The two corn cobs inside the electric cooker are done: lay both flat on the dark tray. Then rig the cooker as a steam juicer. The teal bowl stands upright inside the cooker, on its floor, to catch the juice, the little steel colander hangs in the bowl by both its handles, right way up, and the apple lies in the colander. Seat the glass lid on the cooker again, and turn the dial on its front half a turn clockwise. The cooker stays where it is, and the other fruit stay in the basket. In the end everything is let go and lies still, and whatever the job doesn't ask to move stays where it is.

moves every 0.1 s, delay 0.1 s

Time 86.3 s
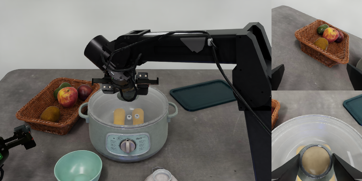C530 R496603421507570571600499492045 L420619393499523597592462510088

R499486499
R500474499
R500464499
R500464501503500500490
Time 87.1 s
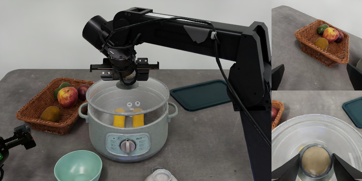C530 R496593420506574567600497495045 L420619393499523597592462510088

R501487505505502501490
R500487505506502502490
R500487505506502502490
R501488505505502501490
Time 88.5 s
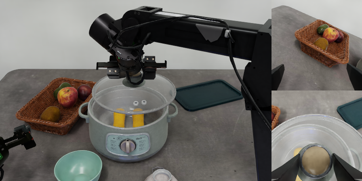C530 R504589418507570571600499492045 L420619393499523597592462510088

R534498488
R521500492
R520501491
R525503489498498501490
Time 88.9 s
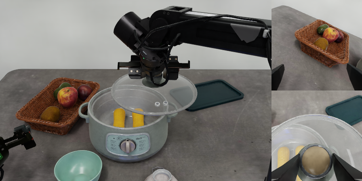C530 R515589414507569572600499491046 L420619393499523597592462510088

R533503487
R522501492
R520503491
R525506489499497501490
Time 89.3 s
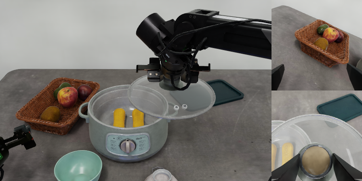C530 R527589411508570571600499491046 L420619393499523597592462510088

R533506487
R521503492
R518505493499497502490
R523508491498497502490
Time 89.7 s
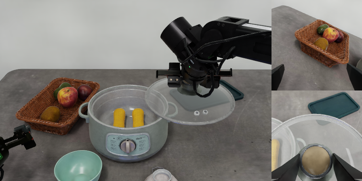C530 R538590407508569572600498491046 L420619393499523597592462510088

R530509489498498501490
R519506492
R516509493499497502490
R521513492499496503490
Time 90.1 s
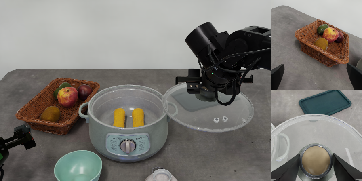C530 R550593404509570571599498490046 L420619393499523597592462510088

R528514491499497502490
R515509495500496502490
R511512498500495503490
R514518498501495504490
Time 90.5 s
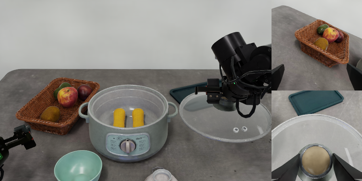C530 R561598401509570571599498489046 L420619393499523597592462510088

R519523496500496502490
R509514499501495502490
R503515504502495503490
R501524506502495504490
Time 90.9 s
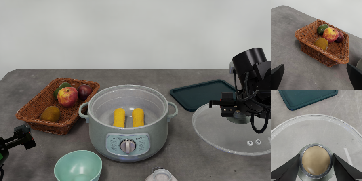C530 R569607399510571570599497489046 L420619393499523597592462510088

R504531505502495504490
R499518505502495504490
R492516510504494504490
R489522514505495504490
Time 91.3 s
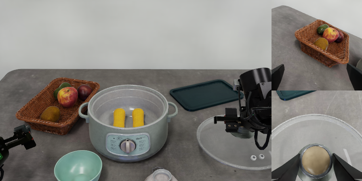C530 R573618399510571569599496489046 L420619393499523597592462510088

R489530512503495504490
R488525511503496504490
R487517513504496504490
R488510512505496504490
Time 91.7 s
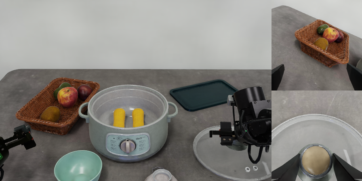C530 R572631401509572568599496491046 L420619393499523597592462510088

R491507509504497504490
R492507506503497504490
R492507506504497504490
R492504505503497503490
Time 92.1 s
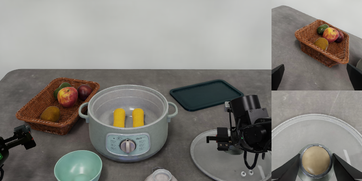C530 R571635402509570570599498490046 L420619393499523597592462510088

R493501504501497503490
R494501502500497502523
R494501501500496502523
R493501500500496502518
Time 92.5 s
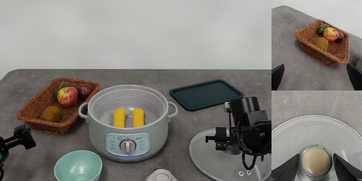C530 R571634404510568573599498489064 L420619393499523597592462510088

R492505497498496503500
R493506497497496503500
R495505497497497502500
R498504497
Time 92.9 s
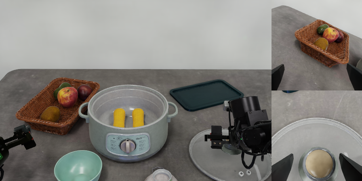C530 R569635403505569572600500493066 L420619393499523597592462510088

R499491495
R499479492
R499475491
R500478489
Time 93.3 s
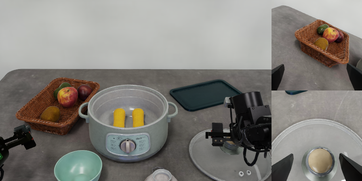C530 R569628401504569572600500494066 L420619393499523597592462510088

R500489492
R501497496
R501501498
hold
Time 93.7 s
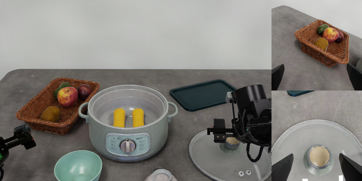C530 R569626399504570571600500494066 L420619393499523597592462510088

hold
R493491500500499500485
R484483500499496500485
R471476502497492499492
